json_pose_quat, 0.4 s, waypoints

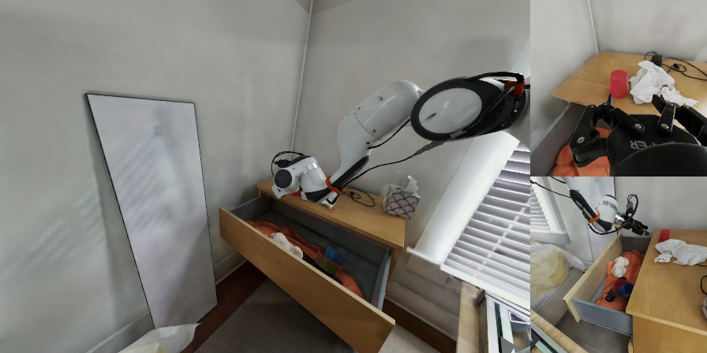R 773 -152 96, 42 -80 -43, -89 -46 -1, 88. Camera 245 522 461, 72 -60 -36, -62 -78 8
{"arm": {"position": [0.773, -0.152, 0.096], "rotation": [0.274, 0.722, -0.440, 0.458], "gripper": 0.088}}

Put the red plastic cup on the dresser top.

{"arm": {"position": [0.808, -0.181, 0.063], "rotation": [0.271, 0.731, -0.421, 0.464]}}
